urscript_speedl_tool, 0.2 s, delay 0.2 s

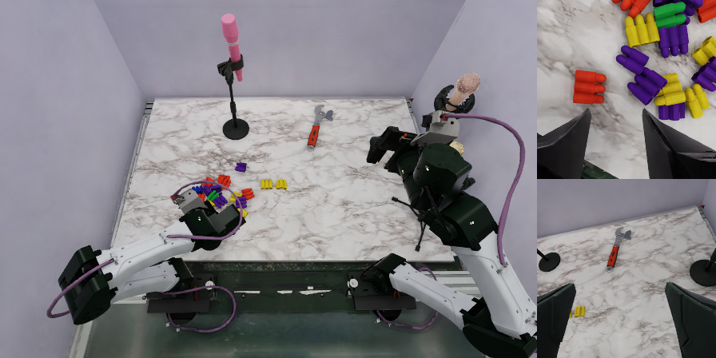R 291 544 420, 3 15 99, 98 18 -6, 87. L -191 865 340, -34 70 62, 81 -12 58, 47. Camera 947, 0 86 51, 100 0 0

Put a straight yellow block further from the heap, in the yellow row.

speedl(in_tool([0.000, 0.000, 0.000, 0.00, 0.00, 0.00]), a=5) # right
rq_move(0) # right
speedl(in_tool([0.000, 0.056, 0.004, 0.09, -0.32, -0.26]), a=5) # left
rq_move(120) # left
